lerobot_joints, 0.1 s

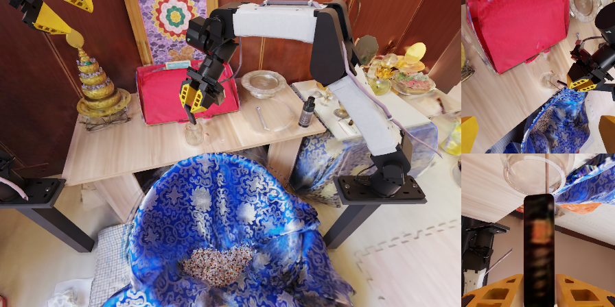R joints 57 139 131 -71 -47 96, 175 26 139, -55 52 -66, -61 -79 -11, 21. L joints -37 77 98 -75 15 -34, 221 249 337, 32 -55 -77, -22 -84 50, 90. Camera -315 -68 500, 67 -2 -75, -2 -100 1
{"right_j1.pos": 56.6, "right_j2.pos": 138.7, "right_j3.pos": 131.3, "right_j4.pos": -71.4, "right_j5.pos": -47.3, "right_j6.pos": 96.3, "right_grip.pos": 22, "left_j1.pos": -36.7, "left_j2.pos": 76.5, "left_j3.pos": 98.2, "left_j4.pos": -74.9, "left_j5.pos": 14.7, "left_j6.pos": -33.7, "left_grip.pos": 96}

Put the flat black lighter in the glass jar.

{"right_j1.pos": 55.9, "right_j2.pos": 139.6, "right_j3.pos": 129.6, "right_j4.pos": -69.9, "right_j5.pos": -48.7, "right_j6.pos": 95.9, "right_grip.pos": 0, "left_j1.pos": -36.7, "left_j2.pos": 76.5, "left_j3.pos": 98.2, "left_j4.pos": -74.9, "left_j5.pos": 14.7, "left_j6.pos": -33.7, "left_grip.pos": 97}
